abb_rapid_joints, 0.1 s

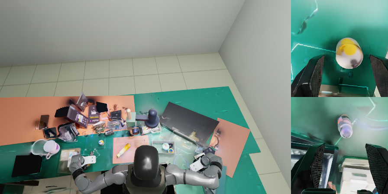R joints -56 -119 93 6 -3 -57 39, 88 -333 87, -11 17 -98, 87 50 -1, 44. L joints 38 68 34 22 12 -30 -72, 62 411 23, 2 -6 -100, -97 -26 0, 51. Camera -91 17 1199, 53 2 -85, 7 -100 2
T_ROB_R: MoveAbsJ [-56.4,-118.9,93.3,5.9,-3.2,-57.1,39.0], vmax, fine, tool0;
T_ROB_R: g_MoveTo 44.4;
T_ROB_L: MoveAbsJ [38.5,68.2,34.1,21.9,11.7,-30.1,-71.6], vmax, fine, tool0;
T_ROB_L: g_MoveTo 51.0;

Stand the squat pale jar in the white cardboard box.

T_ROB_R: g_MoveTo 43.5;
T_ROB_L: MoveAbsJ [37.6,67.8,32.7,22.6,12.5,-30.0,-70.8], vmax, fine, tool0;
T_ROB_L: g_MoveTo 49.8;
